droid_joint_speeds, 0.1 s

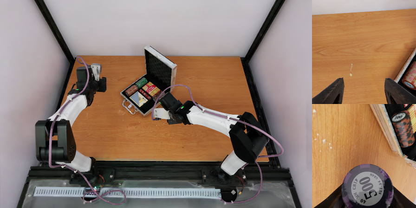R joints 48 92 60 -30 20 -55, 297 -68 96, 54 9 -84, 83 10 54, 40. L joints 1 87 57 -8 4 4, 440 295 170, 80 -6 -60, -8 -100 -1, 46. Camera -178 1 952, 52 1 -85, 0 -100 -1

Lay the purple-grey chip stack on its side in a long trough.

[0.13, 0.44, 0.53, -0.27, 0.20, -0.29, 0.69, 0.02, 0.00, 0.01, -0.02, 0.00, 0.01, 0.49]
